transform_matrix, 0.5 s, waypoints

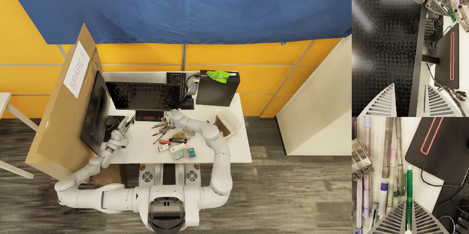R 693 -37 15, 46 5 -88, 82 34 45, 8. L 592 287 148, 92 -39 -7, -14 -13 -98, 53. Camera -130 -25 1473, 49 -2 -87, -3 -100 1
right matrix: -0.326 0.823 0.464 0.693 0.938 0.342 0.054 -0.037 -0.115 0.453 -0.884 0.015; gripper: 0.008
left matrix: -0.376 -0.137 0.917 0.592 -0.910 -0.133 -0.393 0.287 0.176 -0.982 -0.074 0.148; gripper: 0.053

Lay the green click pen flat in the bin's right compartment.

right matrix: -0.395 0.802 0.447 0.658 0.908 0.416 0.055 -0.052 -0.142 0.428 -0.893 0.096; gripper: 0.003
left matrix: -0.375 -0.135 0.917 0.592 -0.910 -0.133 -0.392 0.287 0.175 -0.982 -0.073 0.148
